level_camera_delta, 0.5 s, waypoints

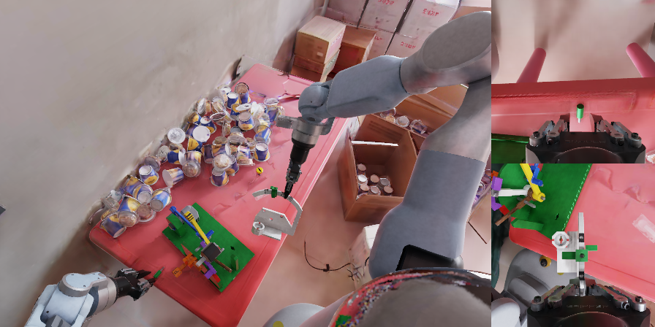R 125 747 440, -21 86 -46, 22 50 84, 8. L -282 875 232, 29 86 42, -82 0 57, 30. Camera 906, 0 80 60, 100 0 0

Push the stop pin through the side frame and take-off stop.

R500500500500500500492 L504518509500500500501
